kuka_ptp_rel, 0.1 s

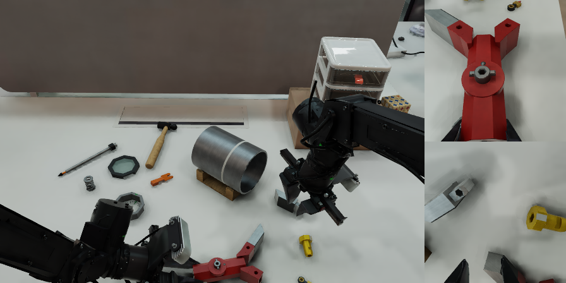R joints 17 116 97 -62 -9 78, 403 -161 76, 10 18 -98, -88 -44 -17, 27. L joints -24 107 40 22 46 38, 292 34 20, 14 -86 -49, -99 -16 0, 32. Camera -43 1 606, 77 0 -63, 0 -100 0

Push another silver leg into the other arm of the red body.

R: PTP_REL {A1 -0.54, A2 0.91, A3 1.39, A4 -0.25, A5 -0.34, A6 7.67}
R: GRIP(27.4)
L: GRIP(0.0)
